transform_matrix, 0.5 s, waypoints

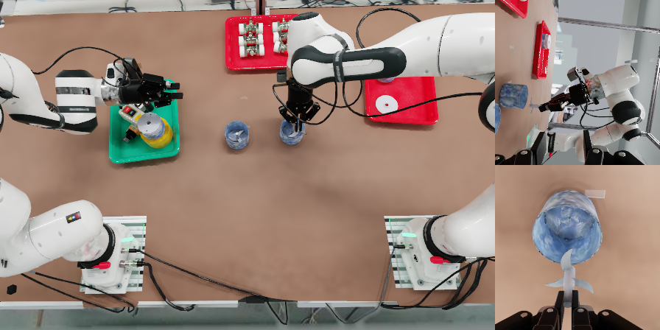R 362 -115 140, -46 -3 -89, 9 -100 -1, 11. L 452 269 240, -1 -100 -1, 12 -1 99, 43. Camera -62 34 1051, 31 2 -95, -2 -100 -3
right matrix: 0.885 0.094 -0.456 0.362 0.088 -0.996 -0.034 -0.115 -0.457 -0.010 -0.889 0.140; gripper: 0.011
left matrix: 0.992 0.125 -0.012 0.452 -0.011 -0.007 -1.000 0.269 -0.125 0.992 -0.005 0.240; gripper: 0.043

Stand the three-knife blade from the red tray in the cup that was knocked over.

right matrix: 0.900 0.054 -0.433 0.375 0.050 -0.999 -0.021 -0.113 -0.433 -0.002 -0.901 0.143; gripper: 0.000
left matrix: 0.992 0.126 -0.013 0.454 -0.013 0.002 -1.000 0.267 -0.126 0.992 0.004 0.238; gripper: 0.042
